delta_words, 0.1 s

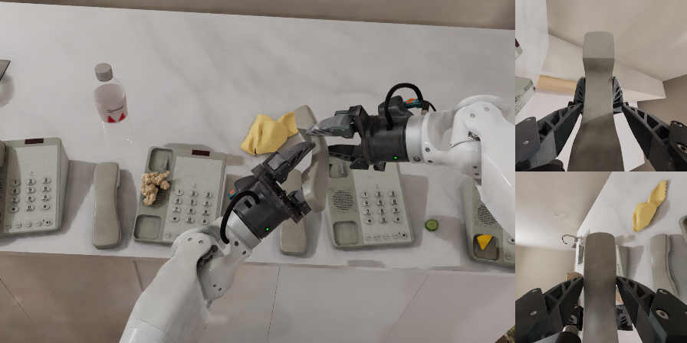R 133 609 569, -82 46 34, 49 87 1, 45. L 130 605 521, 72 -43 54, -50 -87 -2, 60. Camera 862, 4 77 63, 100 -5 0

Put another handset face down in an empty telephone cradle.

R right 0 close 45 L down 2 tipaway 0 open 3
